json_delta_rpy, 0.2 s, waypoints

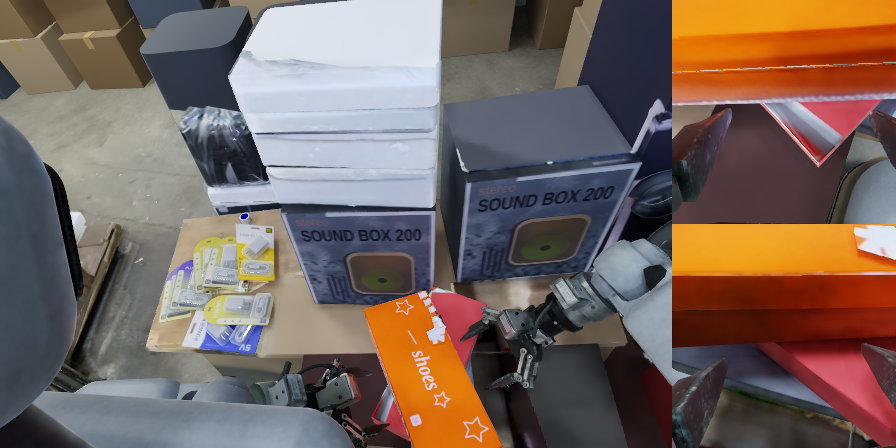R 321 -283 137, -22 71 -66, 92 38 11, 88. L 250 -115 135, 35 -66 -66, -92 -38 -11, 88. Camera -4 -193 921, 63 19 -75, 11 -98 -16

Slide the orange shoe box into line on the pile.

{"right": {"position": {"x": -5.7, "y": 10.8, "z": -5.8}, "rotation": {"roll": 0.2, "pitch": 0.4, "yaw": -0.6}}, "left": {"position": {"x": 6.6, "y": -10.6, "z": -6.0}, "rotation": {"roll": -0.3, "pitch": -0.3, "yaw": 0.0}}}
